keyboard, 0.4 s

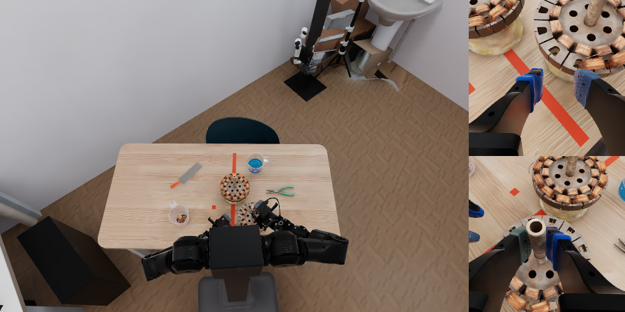R 55 1197 384, -58 57 57, 70 0 71, 14. L -41 1252 343, 54 58 60, 74 1 -68, 31. Camera 1370, -2 88 48, 100 2 0

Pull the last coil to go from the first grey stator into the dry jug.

R> d1 s1 x14 L> d23 f3 s4 e1
